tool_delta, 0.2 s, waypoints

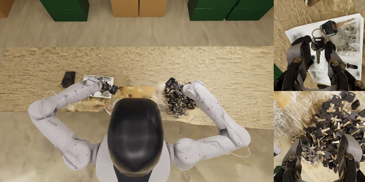R 281 1007 341, -26 93 26, 66 -3 75, 68. L -255 1072 403, 22 93 29, -36 35 -86, 23. Camera 1160, -1 94 33, 100 1 0

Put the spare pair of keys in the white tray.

R500500500500500500499 L495502497501500501477
